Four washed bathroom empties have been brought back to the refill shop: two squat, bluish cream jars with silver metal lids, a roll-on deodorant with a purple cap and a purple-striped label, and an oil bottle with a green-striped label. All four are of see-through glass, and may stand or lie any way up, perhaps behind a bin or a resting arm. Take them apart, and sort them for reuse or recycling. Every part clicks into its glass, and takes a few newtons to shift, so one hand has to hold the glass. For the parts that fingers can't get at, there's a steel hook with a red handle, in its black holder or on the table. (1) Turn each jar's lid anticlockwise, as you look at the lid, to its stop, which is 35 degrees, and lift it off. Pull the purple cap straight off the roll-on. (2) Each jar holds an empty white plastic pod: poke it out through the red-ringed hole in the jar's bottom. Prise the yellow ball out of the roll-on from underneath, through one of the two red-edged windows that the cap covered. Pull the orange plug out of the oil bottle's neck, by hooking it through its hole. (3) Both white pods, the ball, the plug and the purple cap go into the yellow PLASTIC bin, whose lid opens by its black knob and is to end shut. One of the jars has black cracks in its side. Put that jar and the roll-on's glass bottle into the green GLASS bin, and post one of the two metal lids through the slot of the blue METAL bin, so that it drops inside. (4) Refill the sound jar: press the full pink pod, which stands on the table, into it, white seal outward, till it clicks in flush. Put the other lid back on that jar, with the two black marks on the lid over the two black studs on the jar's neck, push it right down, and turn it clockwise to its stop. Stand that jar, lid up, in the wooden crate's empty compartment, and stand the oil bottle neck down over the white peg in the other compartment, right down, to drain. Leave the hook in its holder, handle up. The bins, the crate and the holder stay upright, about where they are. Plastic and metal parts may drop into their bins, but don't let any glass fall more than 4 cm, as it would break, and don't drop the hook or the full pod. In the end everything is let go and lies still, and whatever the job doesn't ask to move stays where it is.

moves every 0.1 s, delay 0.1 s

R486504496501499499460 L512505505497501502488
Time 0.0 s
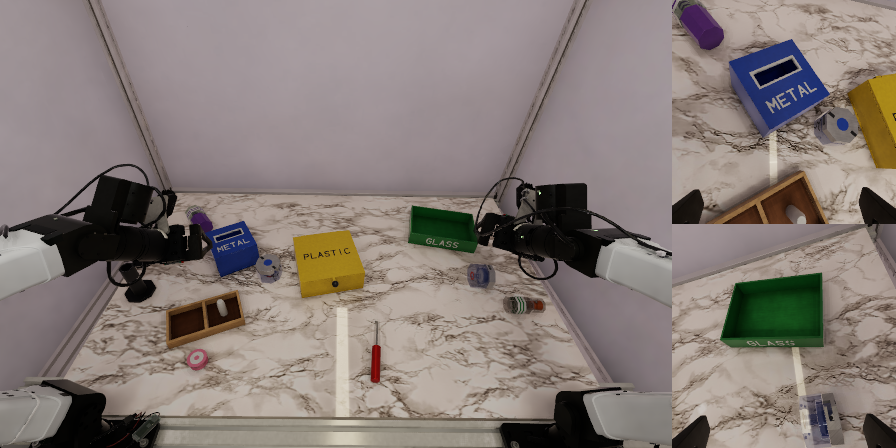C541 R592620381494561579597524489088 L425622369522572566597474496093

R472508492502498499460 L524510509495502504488
R471508491503498499465 L525510510495502504492
R470503491506500499490 L528502515496502505500
R473496494510503500493 L527493518497500505500
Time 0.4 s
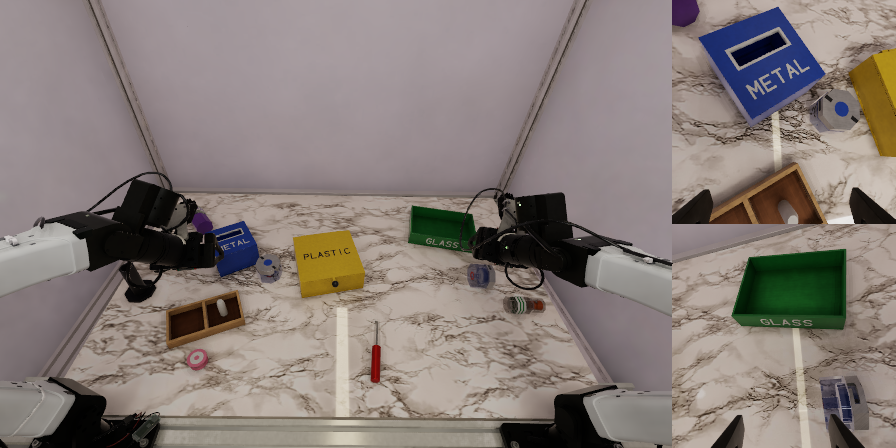C541 R582627377490565576598521495046 L433629369522579557597478493083

R468494493512503500500 L533492522496501507500
R474492496511503501500 L526494516496500505500
R477492497511505501500 L523498513495500507500
R476492496512505501500 L521499511494500507500
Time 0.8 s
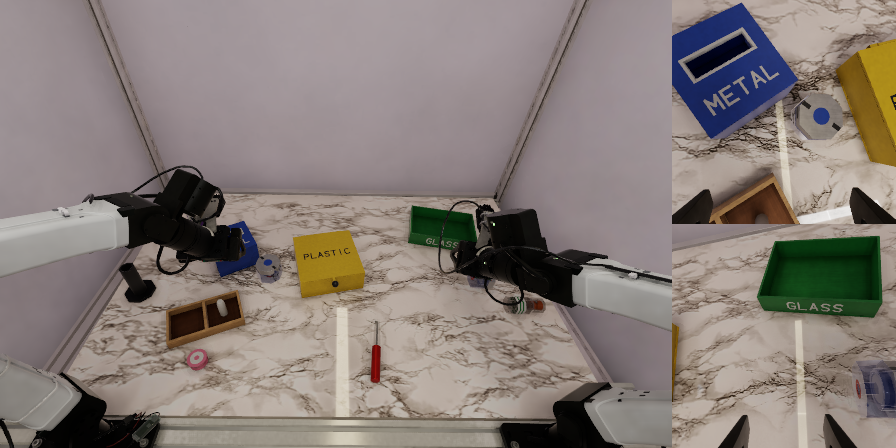C541 R572629373489561578598519500046 L443630374519584551598483490083

R468496492512504501500 L528499514493501509500
R474497494509503501500 L523499512494501507500
R477498496509505501500 L520504511493501507500
R476499496510505501500 L518508511493501508500
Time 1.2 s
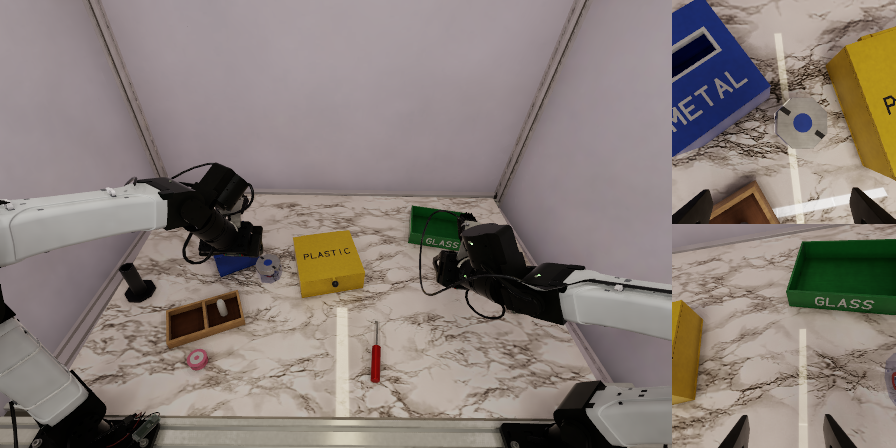C541 R561630369487556581598517504046 L451632377515589544599489488083

R469502492510504500500 L523511515492502509500
R474501493509503501500 L519509512494501507500
R476498495509505501500 L511512509495501506500
R475497495510505502500 L504513508496500506500
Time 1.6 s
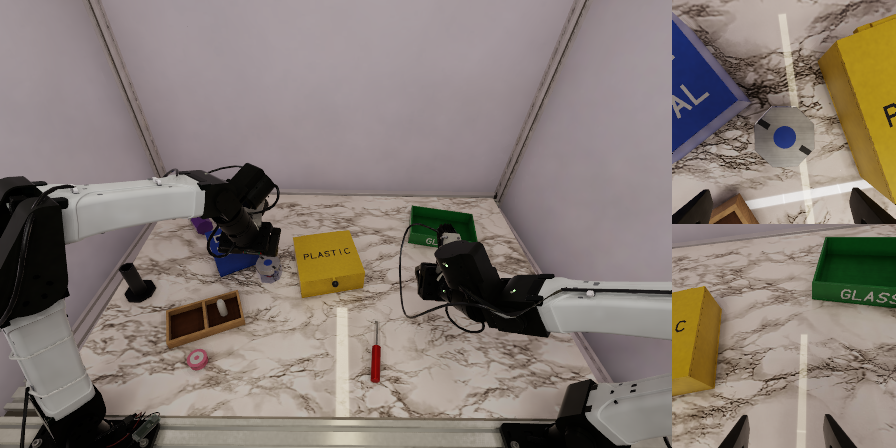C541 R551633364486553584599514508046 L457638381510593536599495486083

R468500491511504501500 L503514513497500505500
R473497494509503502500 L504511513498500504500
R473494496510504503500 L501504509
R470491497511504504500 L501495506
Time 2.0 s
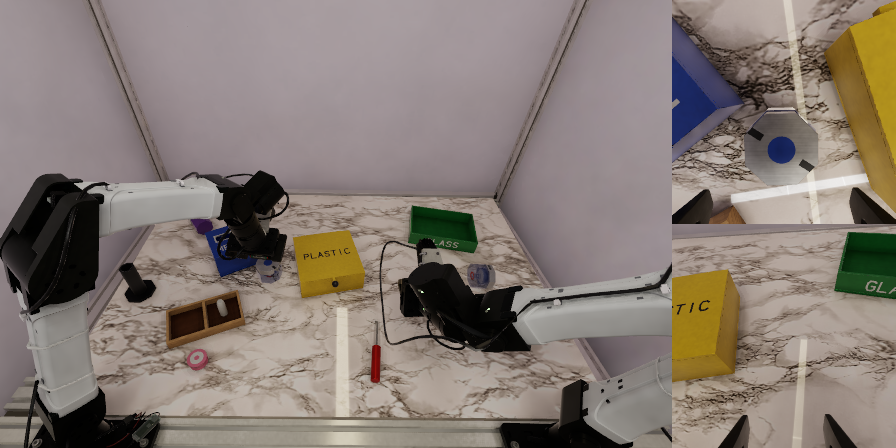C541 R542638360485550585599509512046 L459645383506595531599498486083

R461492494512503503500 L501490506
R465489495511503504500 L501490506503500501500
R466487498511503505500 L500491505
R465487499512504506500 L500491505
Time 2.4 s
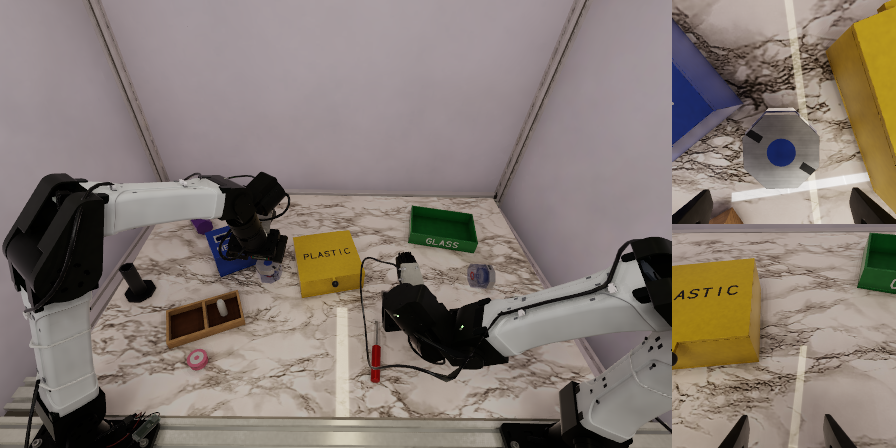C541 R532641355484546587599505516046 L459644383506595531599498486083

R458491496512502504500 L500492505
R465491496510502504500 L499495503
R465491499511502504500 L499498501
R466489502511502504500
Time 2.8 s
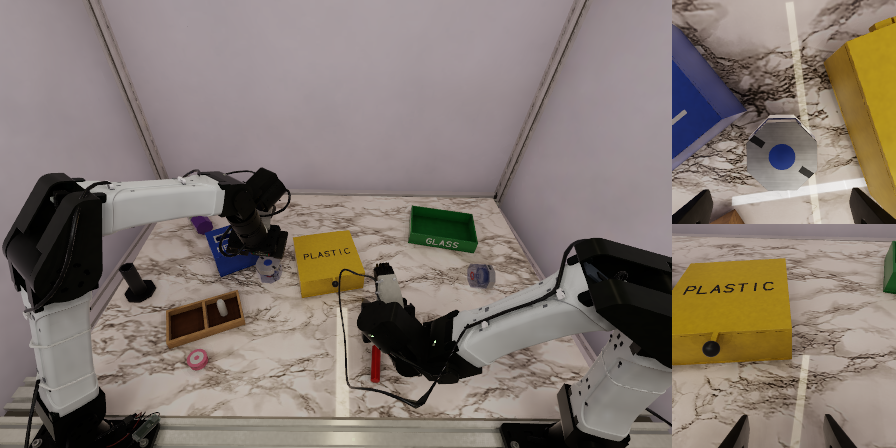C541 R521644353482541589598503519046 L459642384505594533599499487083

R462491502511502504500
R464493500510500502500
R476489501509501503500
R482488507509502502500
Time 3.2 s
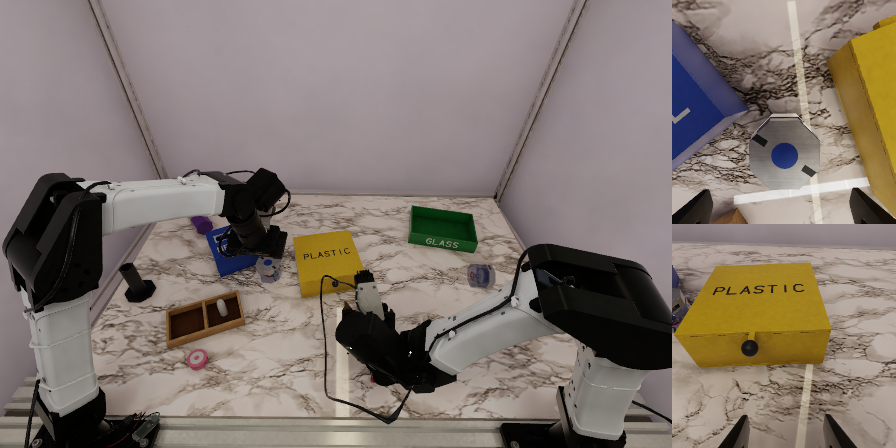C541 R512646352480536591598502521046 L458642384505594533599500487083

R485489511508502502500
R484490513508502502500
R486491513507502502500
R488490512506502502500
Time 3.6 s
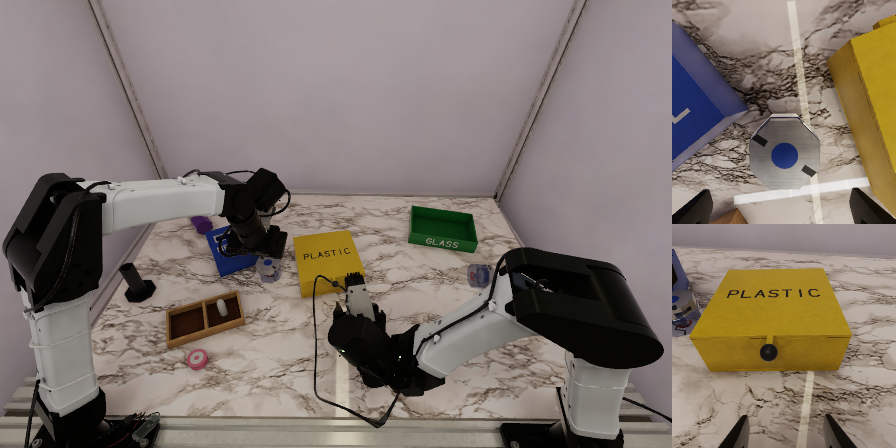C541 R508648353478532592597500523046 L458642384505594533599500487083

R489489513506502502500
R490489514506502502500
R491491514506502502500
R492491512505502502500
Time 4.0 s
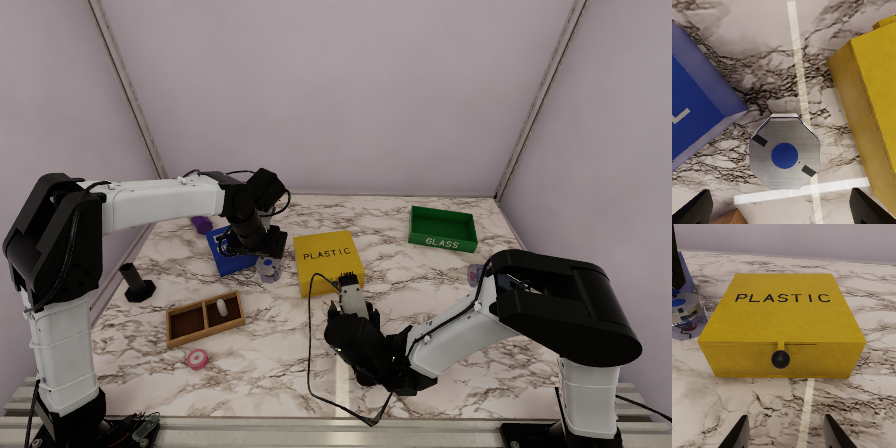C541 R506648355478530593597498524045 L458642384505594533599500487083

R493490510504502502500
R495489508503502503500
R496489507503503503500
R497490507503503503500
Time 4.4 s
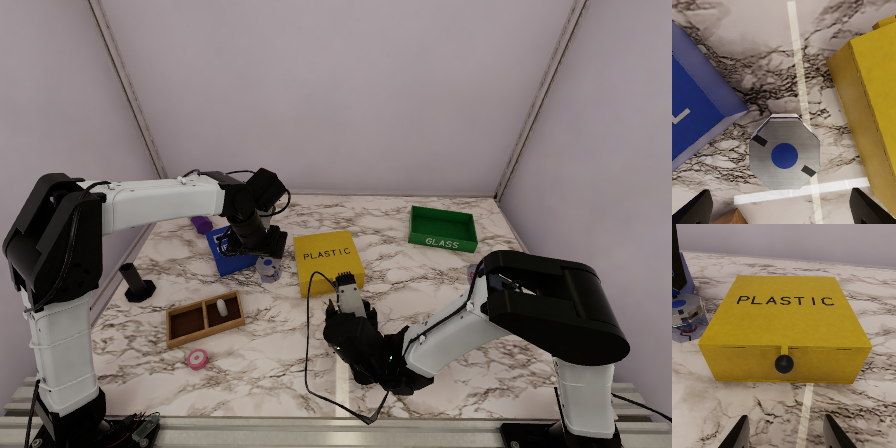C541 R505648356478529593597498524045 L458642384505594533599500487083

R497490507503503503500
R498491506503503502500
R500494505502502501500
R501498502
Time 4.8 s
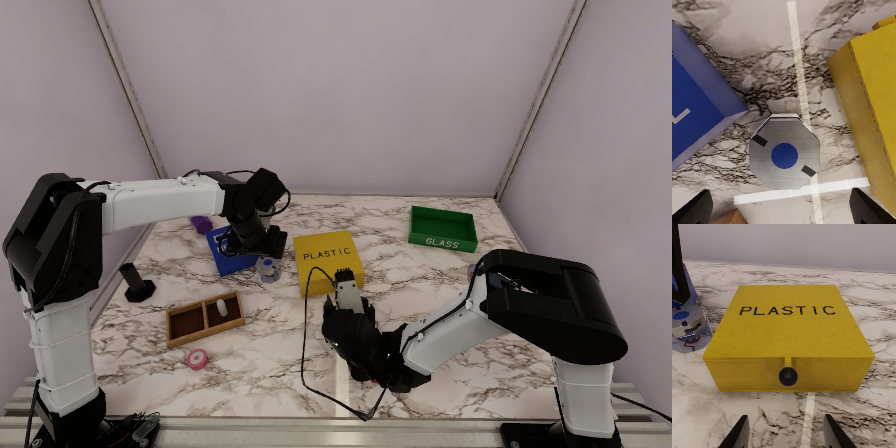C541 R504645357478526594597500522045 L458642384505594533599500487083

hold
hold
hold
hold
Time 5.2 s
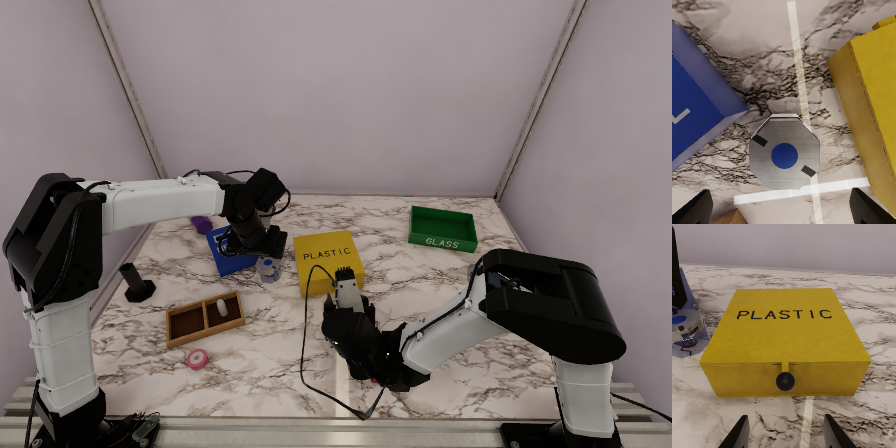C541 R504645358479526594598500522045 L458642384505594533599500487083

hold
R496502506 L503507504501500499500
R493503513500498500500 L506514509502500498500
R491505521 L506521511
R492507525 L505527511
R491507525499498501500 L501531506499500500500
R491507524 L498534502497500502500
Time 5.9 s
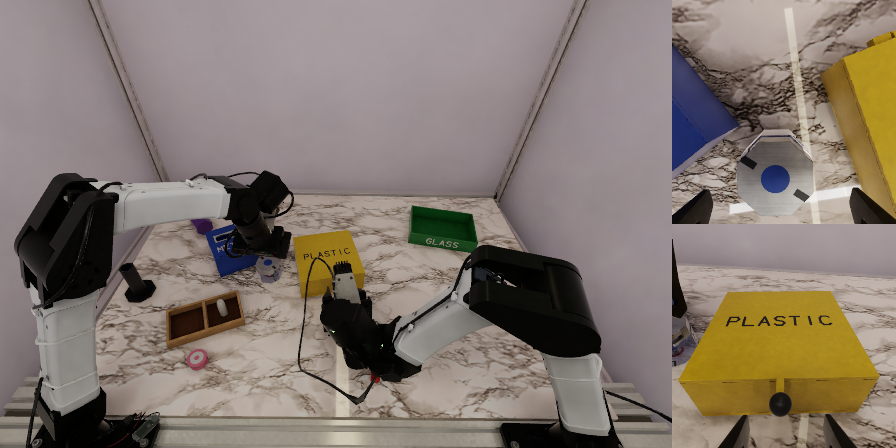C541 R504647365482525595598498519045 L461646388507593536599498486083

R491504515499497501500 L496528498497500502500
R492502507499497501500 L495521497497500501500
R493500500499496501500 L495514496
R492499498499496501500 L495510496
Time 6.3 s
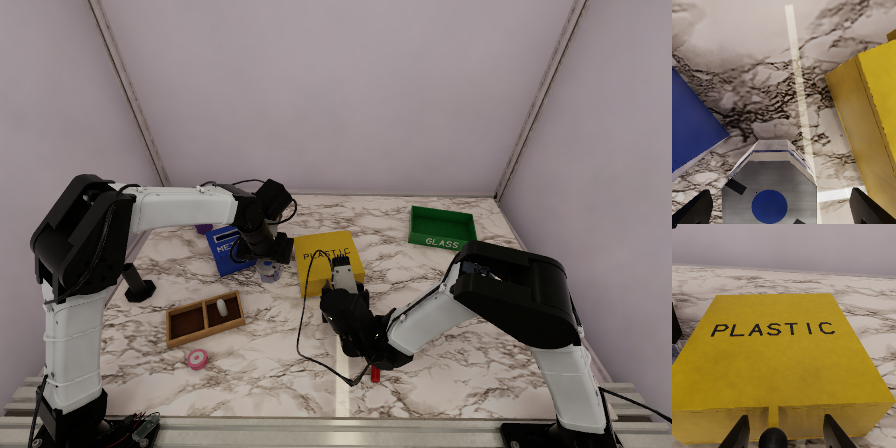C541 R503649370483525595598499518045 L462651389506594535599499486083

R493500498499496501500 L495510496
R494500498499496501500 L494510495
R494500498499497501460 L494509495498500501460
R496500498499498501460 L496505498499500501460
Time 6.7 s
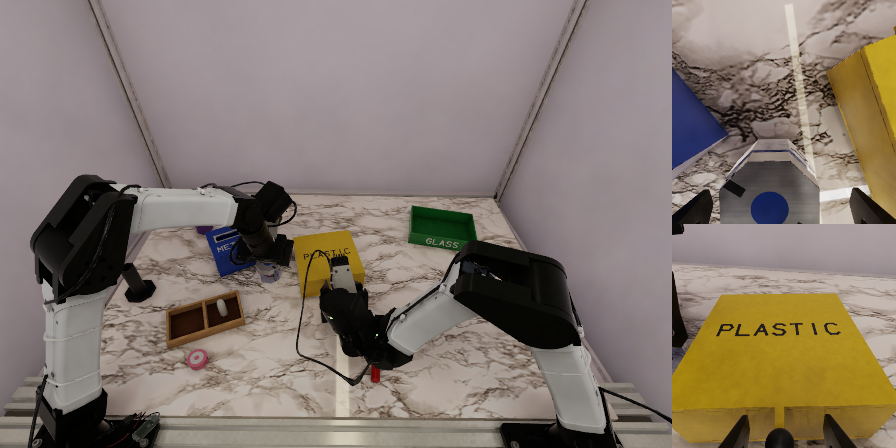C541 R502649369480526595598499521030 L461653387505594534599499486069

R498499499500499501471 L498501500500500500460
R499499499500500501486 L500501500499500499460
R499499499500500501486 L500501500499500499460
R499499499500500501486 L500500500499500500460
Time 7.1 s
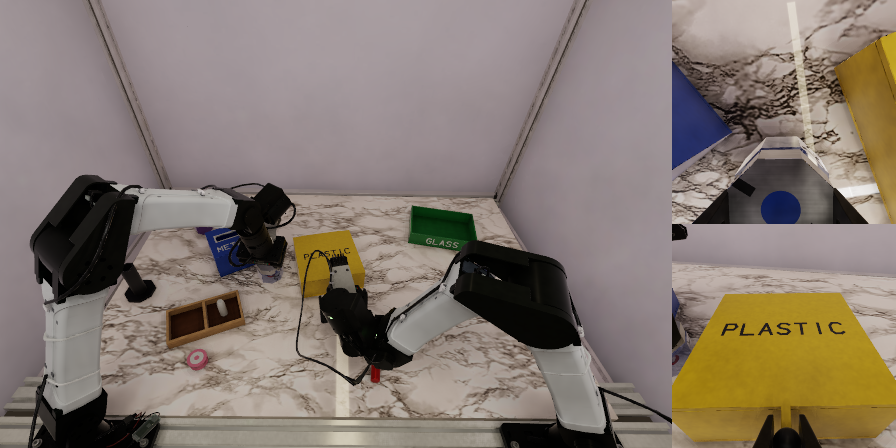C541 R502649369480526594598499521015 L460653388505594534599500486058

L497500495497500501490
L493499491495500503490
R500492500 L493485490495500503490
R500485500 L493471490495500503490
R500471502502500501490 L493457491495499503490
R499457503 L495445494
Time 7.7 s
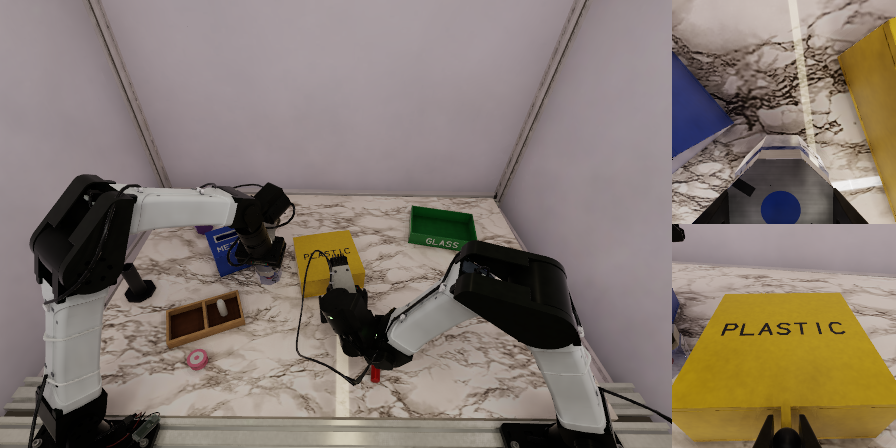C541 R502649369480526594598499521015 L458652384502596527599502486058

R499444507503500501490 L503432506504499498490
R498437510504500501490 L507427512508499495490
R497437515504500501490 L505440510508499496490
R496441518504499501490 L502454506507499497490
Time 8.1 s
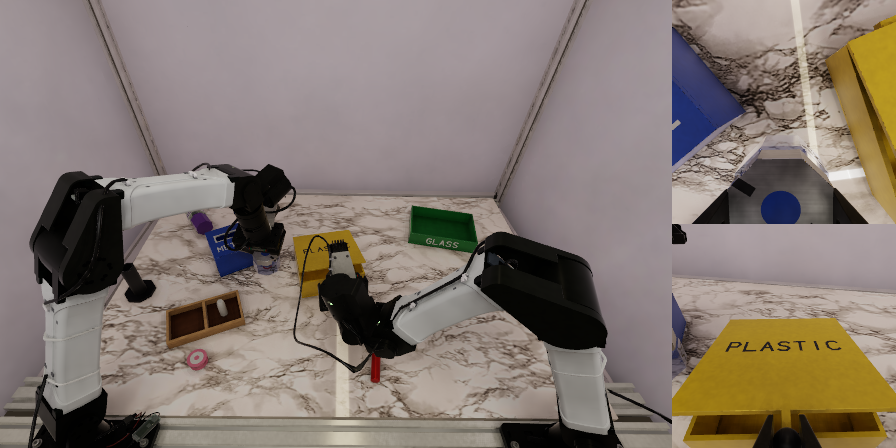C541 R501635372480523595598499520015 L460639387504596529599501486058

R496445521503499501490 L498467502505499498490
R497448524503499501490 L498471500505499498490
R496451527503499501490 L499471503506499497490
R496453530503498500490 L500470504507499497490
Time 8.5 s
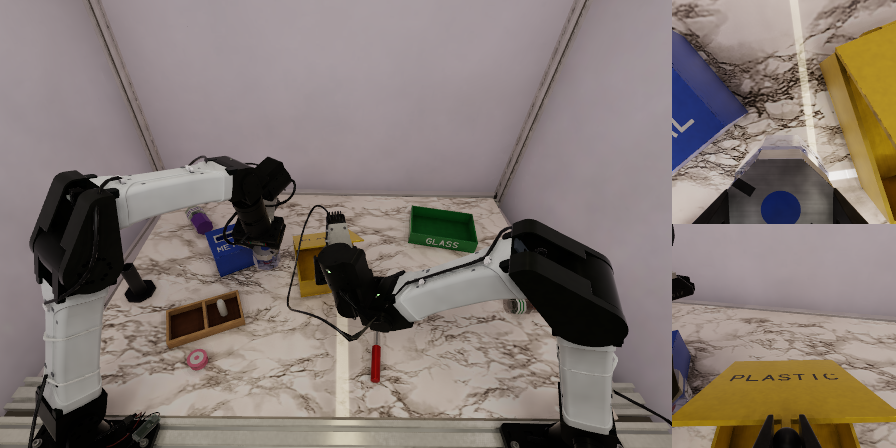C541 R499622379481520596598499519015 L460638386503596527599501486058

R496458533503498500490 L501471504506499497490
R495462535502498500490 L501475505506499498490
R493468537503498500490 L501484505504499498490
R492472540503499501490 L500497503
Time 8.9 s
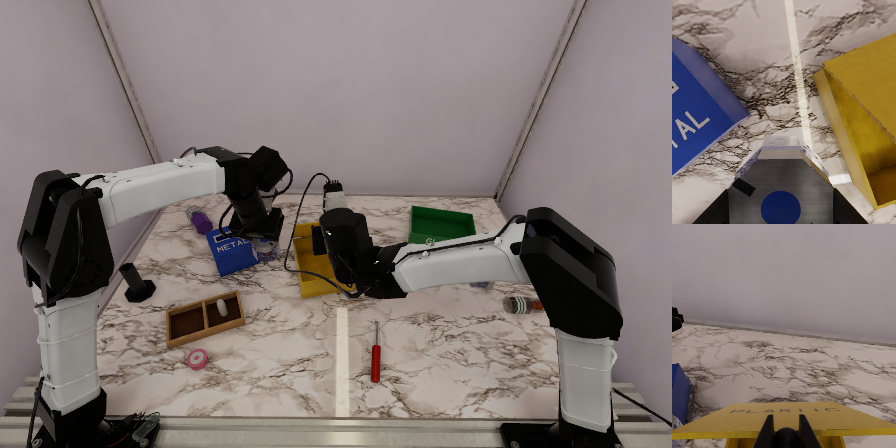C541 R497610391479517596598499521015 L461630387507594533599498486058

R491477541504500501490 L499505501
R491481542503500501490 L499507501
R491485543503500501490 L499507501
R491489543503499501490 L499507501
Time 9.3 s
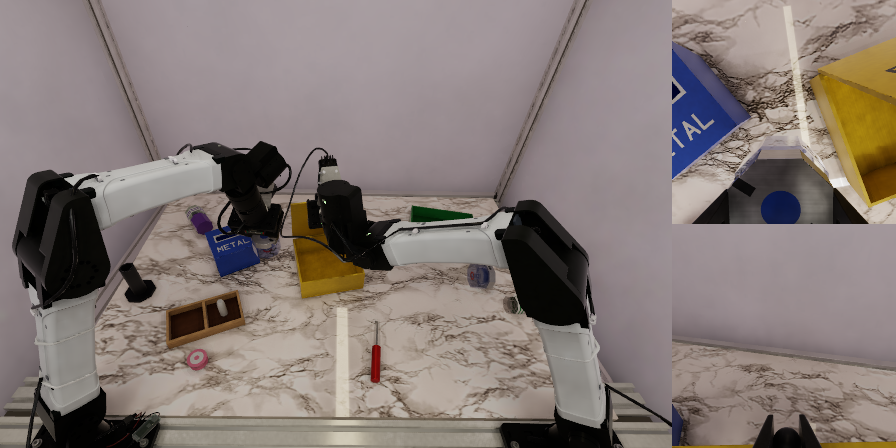C541 R494605403479514597598499521015 L460629387506594533599498486058

R491493543 L499507500
R491496543503499500490 L500507500
R491500543 L500507500
R491503543503499501490 L500506500
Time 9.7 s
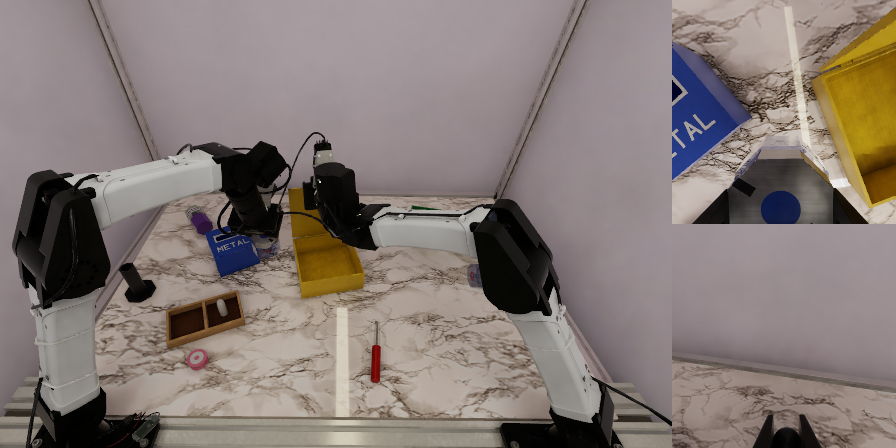C541 R491604417479511597598500521015 L460629387506594534599499486058

R493505536 L500506500
R495505528 L500506500
R498503516 L500506500
R499501508 L500505500
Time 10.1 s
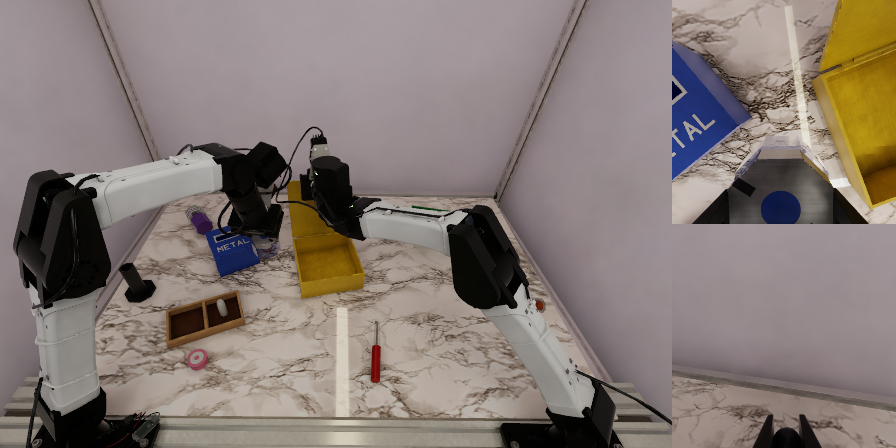C541 R489606427479509597598500521015 L460630387506594533599499486058

R501500504500500500525 L500503500
R501500503500500500525
R501499503500500500523
R501501503
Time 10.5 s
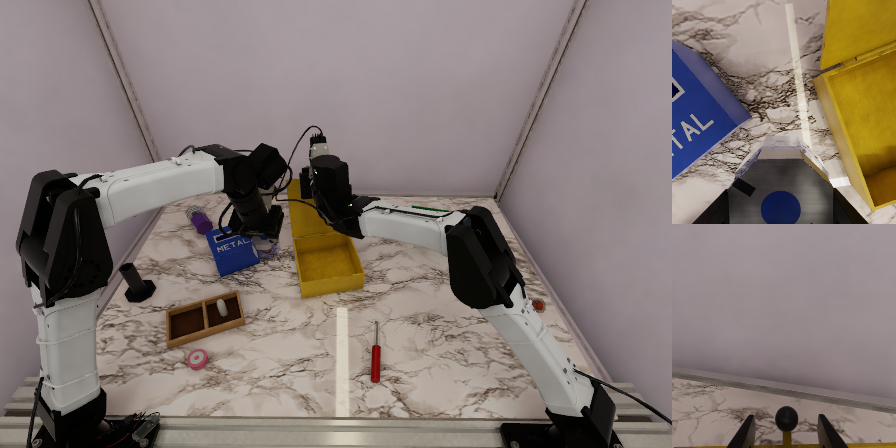C541 R488605427479508597598500521039 L460631387505594533599499486058

R502503503
R502506503
R504504492500501500500
R505499481
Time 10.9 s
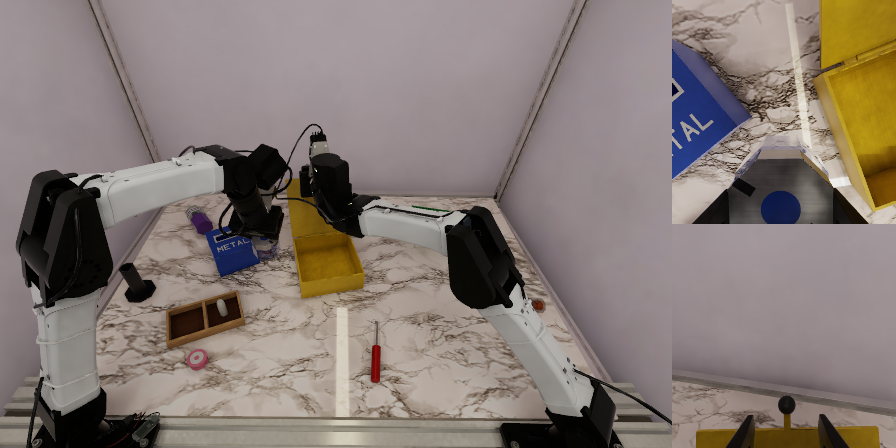C541 R488605427479508597598500521039 L460631387505594533599499486058

R506500471
R507489463500500500500
R509463458501498509540
R509447455501496515540
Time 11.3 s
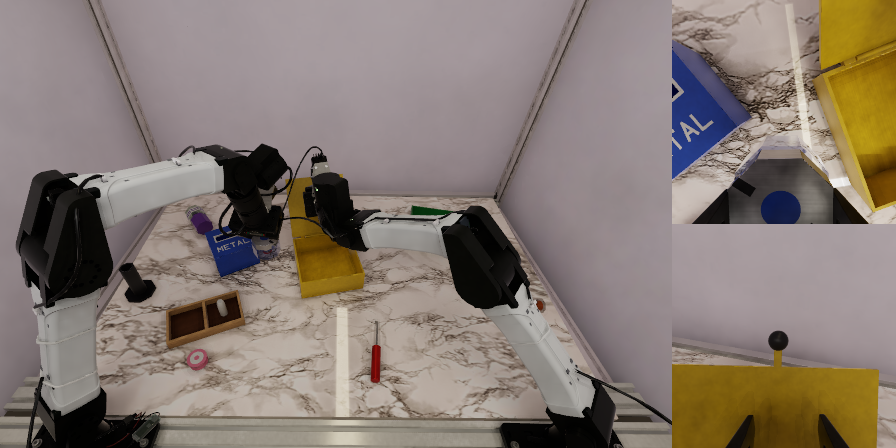C541 R491618421479518596597493522053 L460631387506594533599499486058

R515443456497495522531 L502490499504500497490
R518448459493494525507 L505480499508500493490
R519457462489493525500 L509470500514499489490
R519467463485493523500 L515455501520499484490
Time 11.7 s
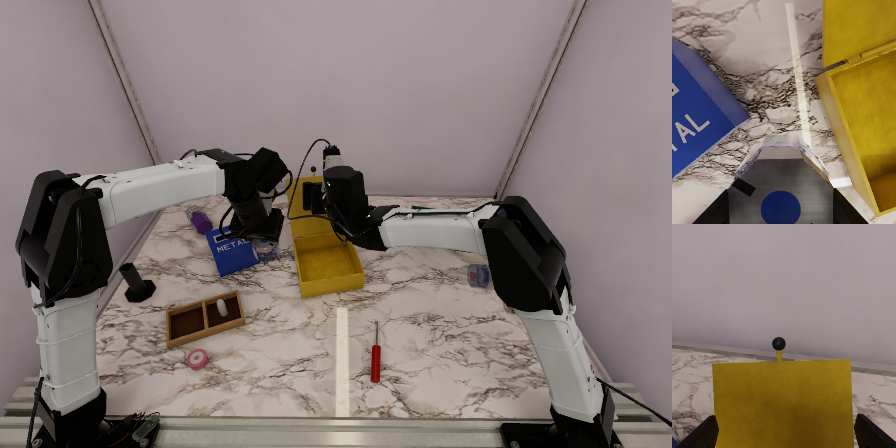C541 R496605410472518594596512526084 L460634387506594533599499487058

R518475465483493521500 L522445503525499479490
R520480467481493520500 L528443506528499477490
R522483471479494519500 L532449507528499477490
R524484473478495519500 L535454507527500477490
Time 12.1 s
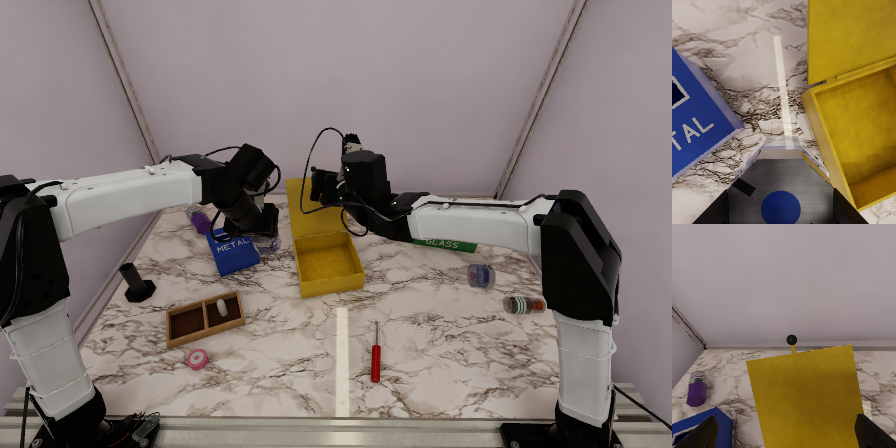C541 R499598402461525589589534529084 L462625386518585550598486489058

R524484474477496518500 L536457508527500477490
R523486472477496518500 L536454510528499476490
R521488472476497517500 L537449511530498474490
R521488472476497517500 L538444511531498473490
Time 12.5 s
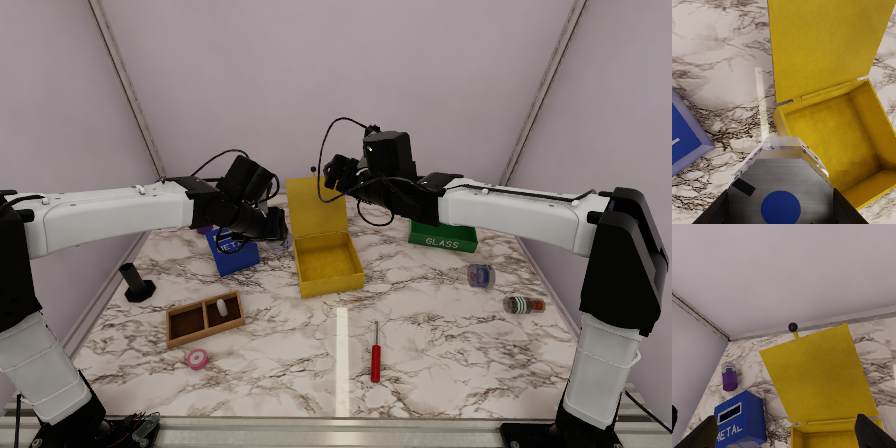C541 R506593397453537580580556521084 L469624386529571564595473486058

R520486473476498516500 L538441511532498472490
R519482474476499517500 L538438510533498472490
R517477476477500517500 L537436510533498471490
R516474476477501517500 L537434509533498471490
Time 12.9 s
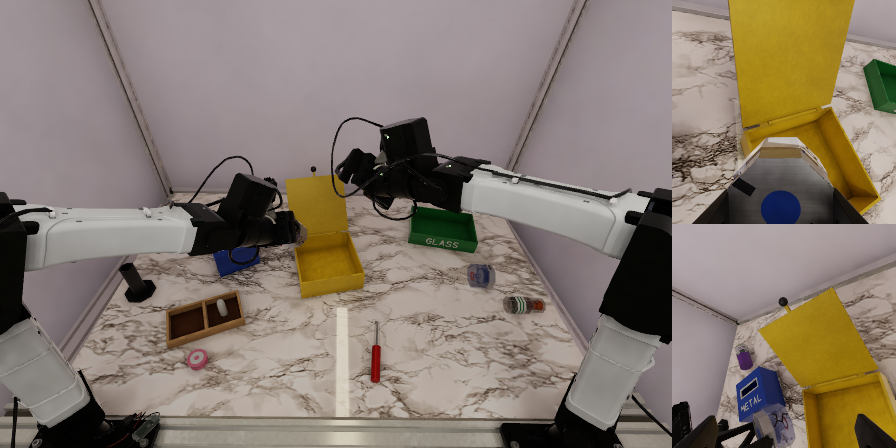C541 R511592393448548571572569507084 L477621387538552577591462481058

R515475477477501517500 L537433508533498470490
R515478477477501516500 L536434507533498470490
R513482478476502516500 L537440506532498471490
R511483479476502515500 L535446504531498472490
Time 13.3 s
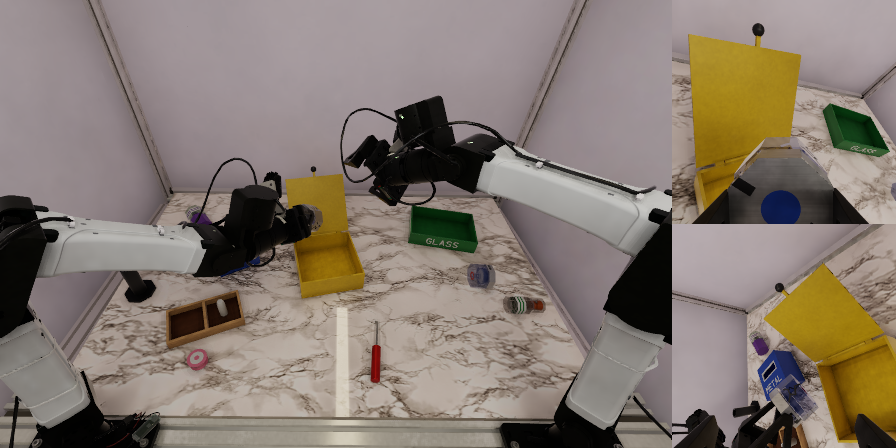C541 R514589391443554562563577491084 L485613389543528586584452474058

R506486482478503514500 L533446501529499473490
R503490485480502512500 L528444499527499475490
R500499488482502509500 L523442497525500477490
R499505491485501506500 L517443496522500480490
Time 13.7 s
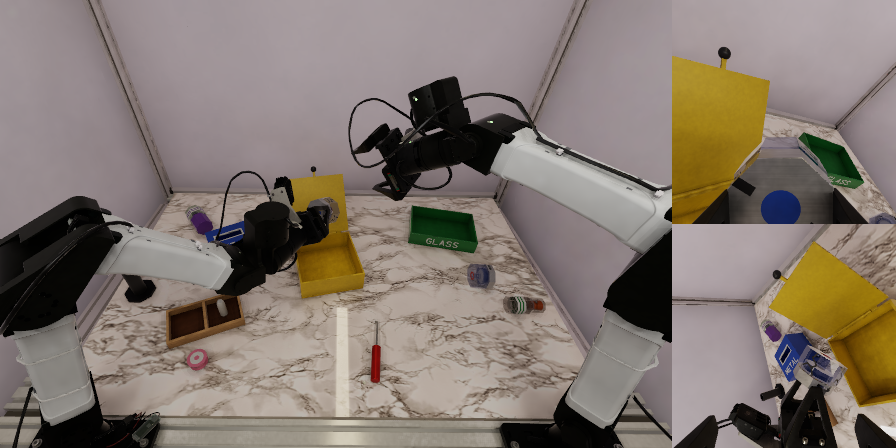C541 R515584388438556554552582476084 L493611391544508590577445467058

R497509495487501504500 L516443495520500482490
R497509496490501503500 L515444495518501483490
R496506498491501503500 L516444494517501484490
R497504498493501503500 L517446494516502485490
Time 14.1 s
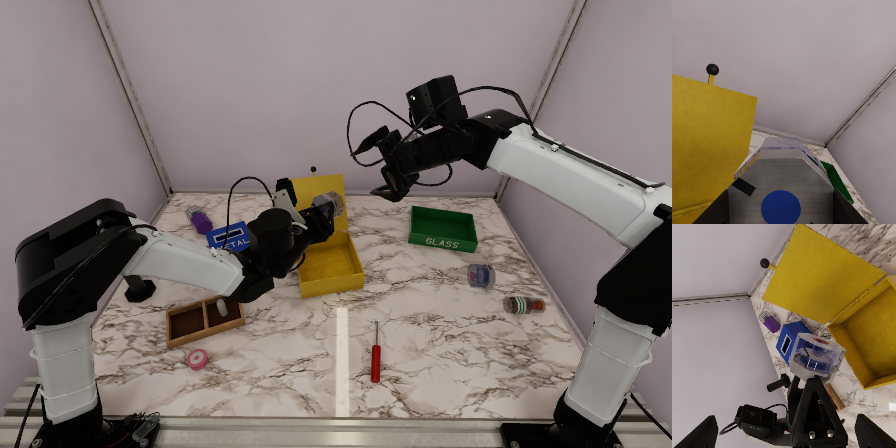C541 R514587388436559549550580467084 L495608392542497591574443464058

R496503499493501504500 L517448493516502486490
R497503499493502503500 L517451493515503487490
R498502499495501502500 L515455492514503488490
R499500498496501502500 L512457492512503489490
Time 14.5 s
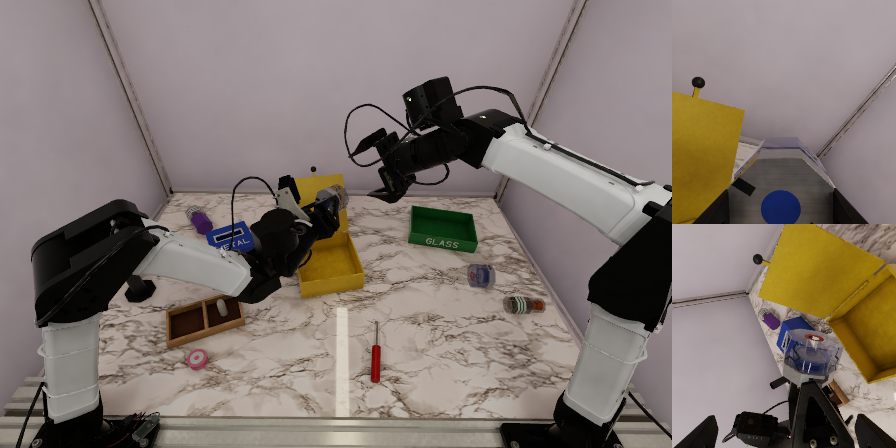C541 R513588389435560547547580462084 L497605392541491591571441462058

R500500497 L510458492511503490490
R501500497 L510459491511503491490
R501500497 L511459491511504491490
R501500497 L511460491510504491490
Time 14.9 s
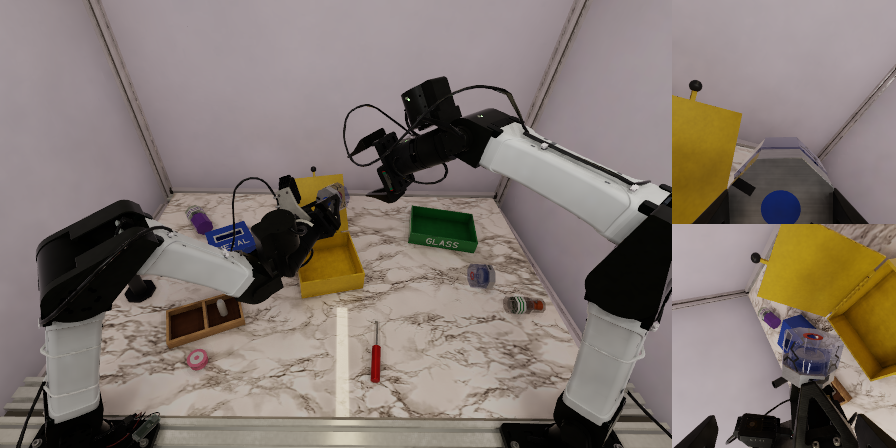C541 R513588389435560546546580461084 L497604392540489591571441462058

R501500498 L509463492509504491490
R501499498 L506473493507503494490
R501499498 L502485496504502496490
R501499499 L501494498
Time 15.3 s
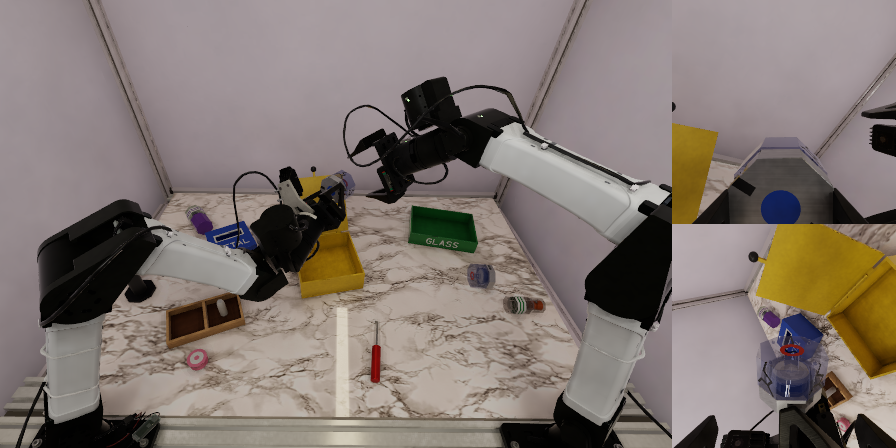C541 R513588388435561546546579460084 L499595391540479589566439456058

L501498499
R501498499
hold
hold
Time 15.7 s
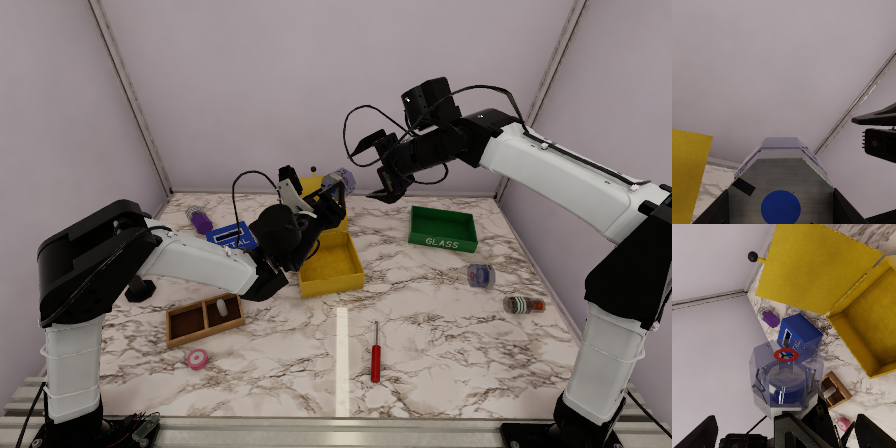C541 R513588388435561546546579460084 L500595390541478589565439455058

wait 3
R495503504
R489507508499501502500
R484512512
R479517516
R475520518
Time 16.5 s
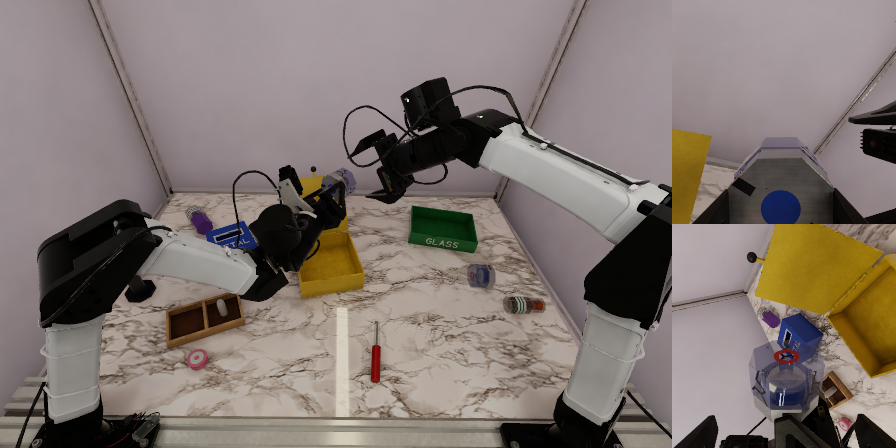C541 R512590389435561545545579458084 L500595390541478588565439455058

R475518518
R477511516
R478504512503500502500
R479502510503500502500
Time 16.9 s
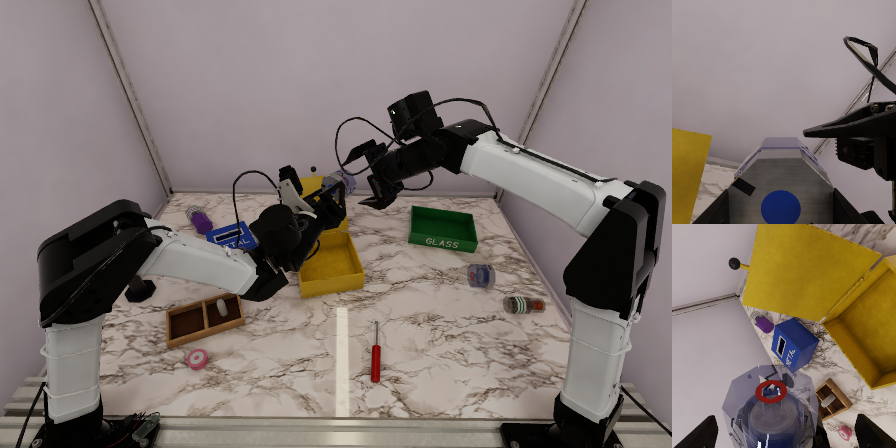C541 R509596393436563544545578456084 L500595390541478588565439455058

R480503509503499502500
R482507509
R482509510
R483507509
